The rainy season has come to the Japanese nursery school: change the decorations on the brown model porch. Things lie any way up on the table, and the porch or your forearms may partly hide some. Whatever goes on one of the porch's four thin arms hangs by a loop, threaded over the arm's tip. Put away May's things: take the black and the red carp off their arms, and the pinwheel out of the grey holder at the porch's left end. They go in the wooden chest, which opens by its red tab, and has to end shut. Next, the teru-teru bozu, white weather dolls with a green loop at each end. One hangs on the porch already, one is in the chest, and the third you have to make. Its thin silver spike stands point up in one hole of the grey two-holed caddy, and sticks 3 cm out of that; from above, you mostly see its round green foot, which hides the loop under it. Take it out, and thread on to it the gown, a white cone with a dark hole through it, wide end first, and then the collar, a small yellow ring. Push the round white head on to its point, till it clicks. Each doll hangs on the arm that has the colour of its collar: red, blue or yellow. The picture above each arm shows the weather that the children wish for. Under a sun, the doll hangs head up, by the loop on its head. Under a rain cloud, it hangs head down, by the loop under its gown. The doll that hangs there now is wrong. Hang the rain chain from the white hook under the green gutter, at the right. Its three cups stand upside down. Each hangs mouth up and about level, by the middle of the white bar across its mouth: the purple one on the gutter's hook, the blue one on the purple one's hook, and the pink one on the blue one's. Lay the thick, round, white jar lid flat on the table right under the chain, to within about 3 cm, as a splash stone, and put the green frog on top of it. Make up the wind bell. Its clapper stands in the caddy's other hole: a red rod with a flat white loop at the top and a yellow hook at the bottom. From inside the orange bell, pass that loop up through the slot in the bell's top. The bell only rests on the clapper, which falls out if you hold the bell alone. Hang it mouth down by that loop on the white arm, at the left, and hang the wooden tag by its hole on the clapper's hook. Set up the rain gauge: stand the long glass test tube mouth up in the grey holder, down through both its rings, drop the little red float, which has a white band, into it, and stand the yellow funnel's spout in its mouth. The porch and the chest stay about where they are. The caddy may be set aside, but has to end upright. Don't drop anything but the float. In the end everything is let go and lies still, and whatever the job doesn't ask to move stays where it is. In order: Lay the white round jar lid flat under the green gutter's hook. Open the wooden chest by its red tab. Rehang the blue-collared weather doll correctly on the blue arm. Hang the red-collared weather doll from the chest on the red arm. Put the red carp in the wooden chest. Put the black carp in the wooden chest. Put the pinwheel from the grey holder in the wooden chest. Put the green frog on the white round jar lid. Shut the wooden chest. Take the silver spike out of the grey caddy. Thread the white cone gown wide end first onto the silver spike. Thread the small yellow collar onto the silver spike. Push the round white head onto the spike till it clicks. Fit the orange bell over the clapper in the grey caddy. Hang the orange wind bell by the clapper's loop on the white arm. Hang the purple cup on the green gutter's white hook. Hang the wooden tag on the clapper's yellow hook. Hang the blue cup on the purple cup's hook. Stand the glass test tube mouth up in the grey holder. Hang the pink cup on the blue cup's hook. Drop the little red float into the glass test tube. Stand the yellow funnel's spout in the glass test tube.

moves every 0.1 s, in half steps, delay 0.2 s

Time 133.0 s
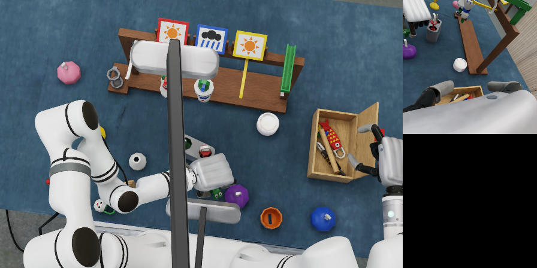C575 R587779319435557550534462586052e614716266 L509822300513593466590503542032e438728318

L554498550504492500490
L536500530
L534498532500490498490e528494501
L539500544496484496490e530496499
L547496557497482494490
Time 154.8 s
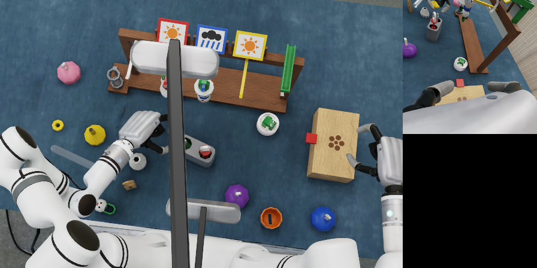C575 R587779319435557550533462586052e617713253 L480812331585551485518500598030e406734305

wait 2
L512506497
L524512495
L526514495
L520510498
L516508498
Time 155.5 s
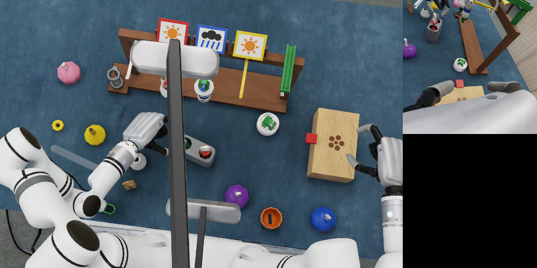C575 R586779319435557550533462586052e617713252 L483814330585551485518500598030e408736305

L510504499
L508506497498500500493
L508506497498500500493
L512508497
L512508499
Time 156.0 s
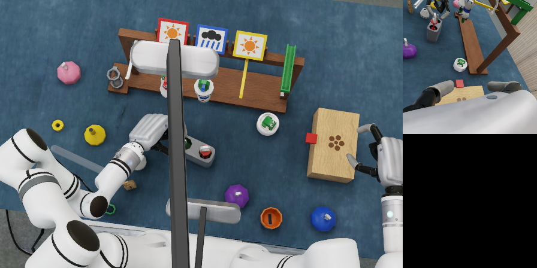C575 R586779319435557550533462586052e617713252 L486816330585551485517501598025e410739305

L510506497
L504502498
hold
L500500500502500500478
L498500500502500500478
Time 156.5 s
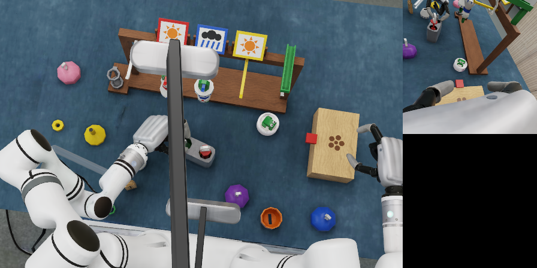C575 R586779319435557550533462586052e617713252 L488817330585551484518501598025e411740305

hold
hold
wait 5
L500474502
L500446500
L502430502
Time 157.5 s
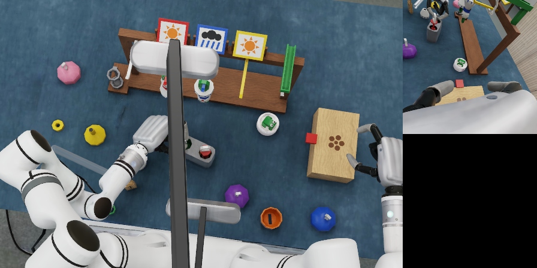C575 R586779319435557550533462586052e617713252 L488815329585551485518500598008e410739305

L502432502
L502434500499502492496
L502434498498502486496
L498452496501504478496
L495468494500506468496
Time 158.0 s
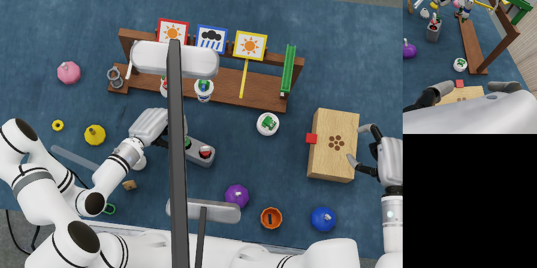C575 R586779319435557550533462586052e617713252 L488798330587546484518500598008e406729306

L483482496500506468496
L480478498503506470496
L482478498503504470496
L486476498502504468496
L493476493502506466496
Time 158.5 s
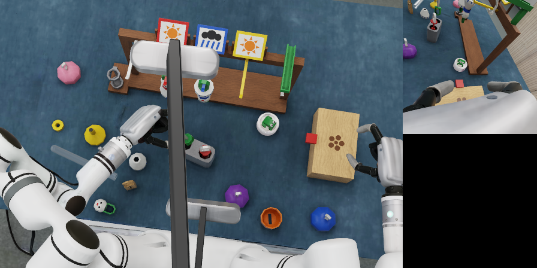C575 R586779319435557550533462586052e617713252 L485790329597517481521493598008e401730301

L497478492502506468496
L501480492502506468496
L503478492502506466496
L501478492502508466496
L499478492502508466496
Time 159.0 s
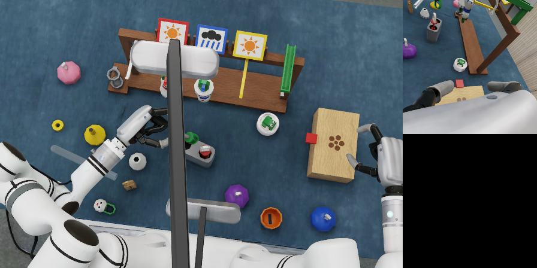C575 R586779319435557550533462586052e617713252 L484783327596486476523486596008e401740297

L497478492502506468496
L499478492500506466496
L500488496502502480496
hold
hold
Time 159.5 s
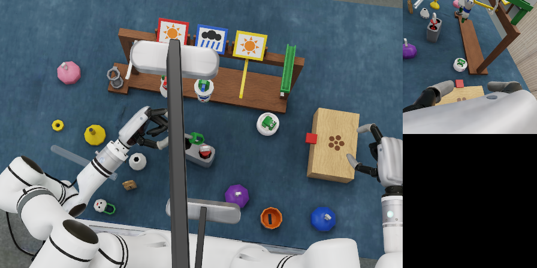C575 R586779319435557550533462586052e617713252 L483778325587460470523479595008e406750293

hold
hold
R477516511490502503489 L502500498490504503496
R454532519480504504489 L504502496479506506496
R440536521477502509500 L502504498477506507496
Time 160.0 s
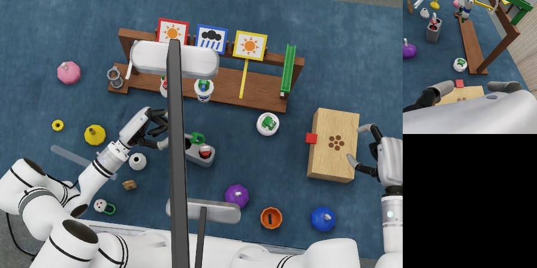C575 R586780320436559549534464587052e617714254 L483778325587460471524482595008e406750293

R444540521477502509500 L502504496477506507496
R446544520475504509500 L502504496475506509496
R448542518477504509500 L504504496477506507496
R450544520477502509500 L504504496475506507496
R448548522475502509500 L504504496473506509496
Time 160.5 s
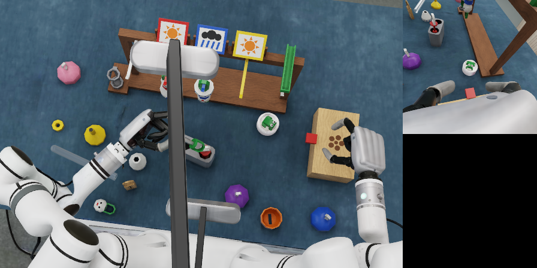C575 R572790325434564539538484591047e614716264 L484779324588459475529504596008e402740297

R454540517477502507500 L502502496479504508496
R450536518475502507500 L502504496477506507496
R444538521471504507500 L502504496471506507496
R455528515479502506500 L502504496479506508496
R451520510477502507500 L502504496477506509496
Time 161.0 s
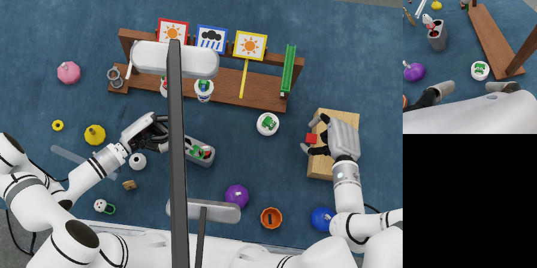C575 R561801331431568526541507591047e608716277 L485780323589460480533528590008e401729302

R443520511468504506500 L504506496469508510496
R428504504465502508500 L505506493465508512496
R435494493464504506500 L505506493465508512496
R440480483466506506500 L505506493467508512496
R440472471466506506500 L505506493469508514496
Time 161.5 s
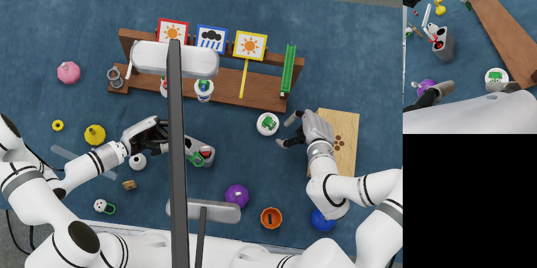C575 R546804332428569509543533584047e598708290 L486781321591462485535554576008e405716307

R465480480480502504500 L502504496481506508496
R469478477482502504500 L504504498483506508496
R463472462474506503500 L508506497475506511496
R460470470478504505500 L508504497483506510496
R464470470478504505500 L508506497481506510496
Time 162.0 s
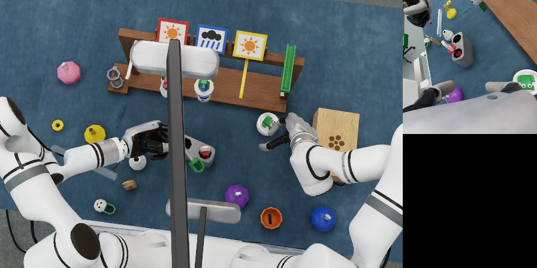C575 R535797325426567496544553572047e587693295 L487782320593466489533573559008e411704311

R458466465474506505500 L510506497475504513496
R459470473478504505500 L508504497483506512496
R459472475478506505500 L514506498481506512496
R452468467472506505500 L521508504478504517496
R459472475478504505500 L519504504485506514496
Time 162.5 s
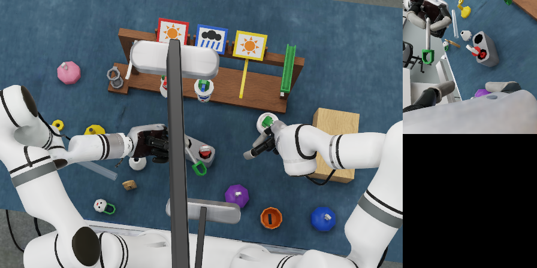C575 R526790317424563485545568558047e580683295 L490783320596473493528586542008e421694313

R481486492492504501500 L531508510490504519496
R498498498 L542514517491500525496
Re504508502 L540506514494502519496
L531506510500502516496e558474493
L527508511502500516496
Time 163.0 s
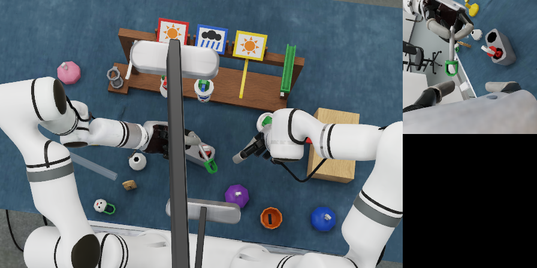C575 R521787315423561481545573551047e577681295 L498785323599488494513594531008e435686313

L525506509501498512496
L519504506501500510496
L517502504501500508496
L515504504503500506496
L513504507501498506496
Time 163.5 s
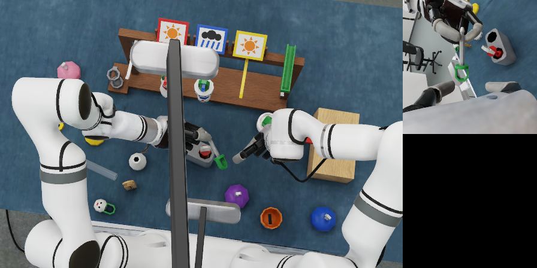C575 R521787314423561480545573551047e578681295 L504787325600499494503594533008e445681312

L513502505
L513502505501502506496
L510502503
L506500501
hold
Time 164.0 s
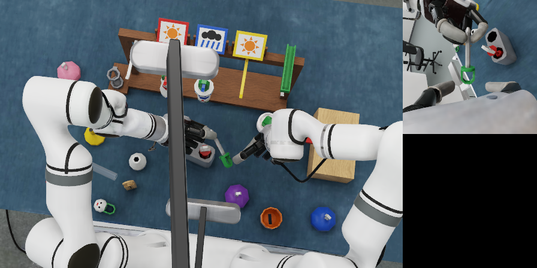C575 R521787314423561480545573551047e578682295 L507787326600503495499594533008e448680311

hold
hold
R486506498502502498500
R477512497503504494500
R477514493501500494500
R485514496501500494500
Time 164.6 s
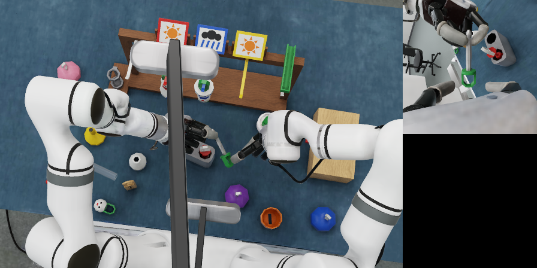C575 R518788314423562483547572551047e575682297 L507787327600503495499594533008e449680310

R488510499
R490508499502500496493
R492508499502500498493
R492510499
R492510499
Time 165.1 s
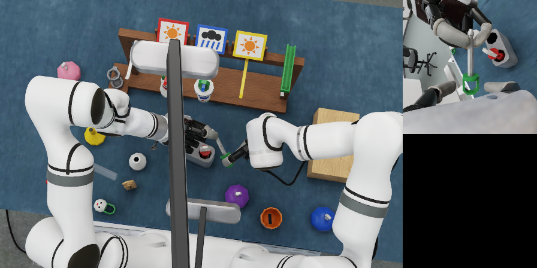C575 R515790313425565484549570552040e568684300 L507787327600503495499594533008e449680310

R492508499
R496504500
hold
R502500502500500498463
R502500502500500498463
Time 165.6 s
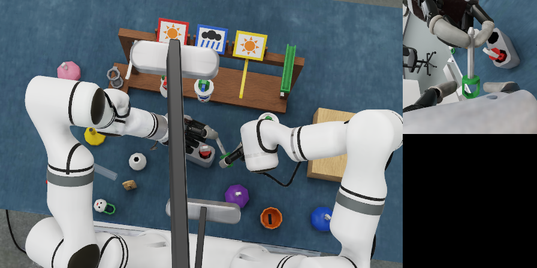C575 R513792313425565484549570552040e567685301 L507787327600503495499594533008e449680310

R500500500500500500479
R500500500500500500479
R500500500500500500479
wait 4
L500500500500500500523
L500500500500500500523
L500500500500500500513
L500500500500500500505
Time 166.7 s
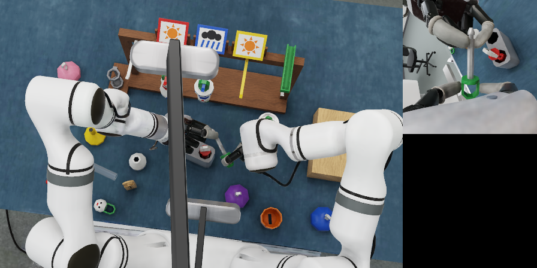C575 R514792313426565484550570552025e566685301 L507787327600503495499594533019e449680310

hold
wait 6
L470500501
L440500503
L446500506
L456502505509504487540
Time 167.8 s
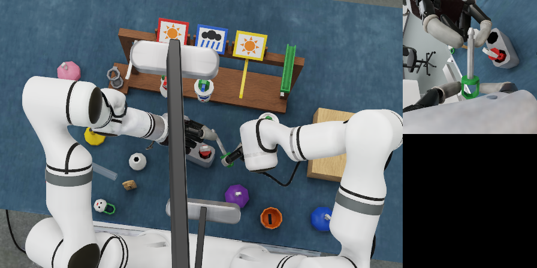C575 R514792313426565484550570552025e566685301 L501788327600503494499594533021e445682311

L452506505515510474540
L447512514513504470524
L459512507514508468510
L460514505517510470506
L456518505521512473500
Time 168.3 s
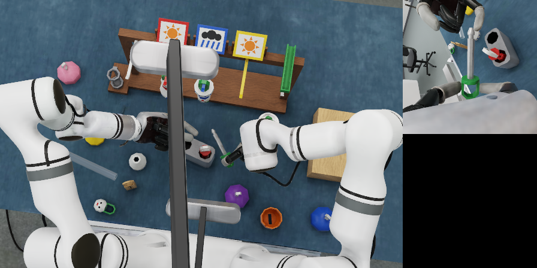C575 R514792313426565484550570552025e566685301 L490790327598485484520588543061e429693314

L454524501526512481500
L452530500529510489500
L452534500532508498500
L454536499533506504500
L458534499531502508500
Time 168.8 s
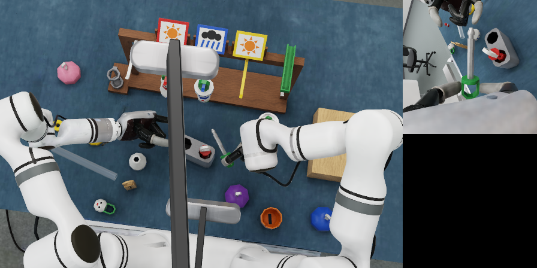C575 R514792313426565484550570552025e566685301 L478797327592480467537571560062e415710313

L458534499534500512500
L462534498530498517500e476510485
L464534500528496519500e478506486
L466532498528496517500
L464532498528496517500
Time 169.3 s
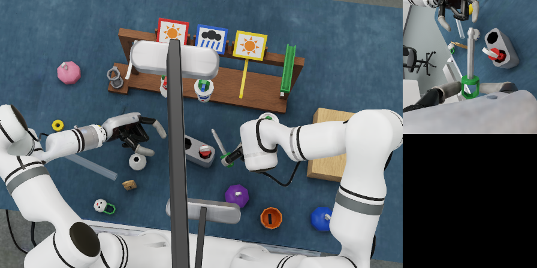C575 R514792313426565484550570552025e566685301 L468807326592504461531553578062e406715309

L466530498528494519500
L468530498528494519500
L468530498526494519500
L469530495528494519500
L469530495528494517500
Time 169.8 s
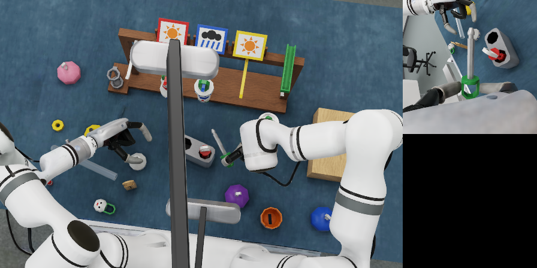C575 R514792313426565484550570552025e566685301 L458816324588532467522534591062e399720303

L469532495528494517500
L471530495526494517500
L475524497522494514500
L480518498517496512500
L488510499509498505500
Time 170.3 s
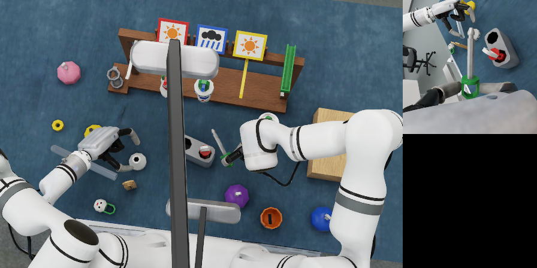C575 R514792313426565484550570552025e566685301 L451824322582554479516513598062e395729296

L490508501506498503500
L488510499511498507500
L490510497509496507500
L490510499509496505500
L490508501509498505500
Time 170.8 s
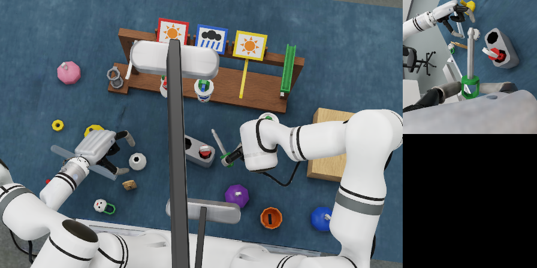C575 R514792313426565484550570552025e566685301 L448827322578561485514506599062e394734292

L490510499509500505500
L492508499506498503500
L494504499
hold
hold
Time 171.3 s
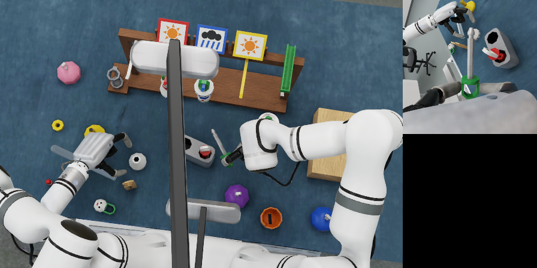C575 R514792313426565484550570552025e566685301 L447829321576564489514500599062e394738289

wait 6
L512510499
L520518498
L526520495
L518516496
L516512496
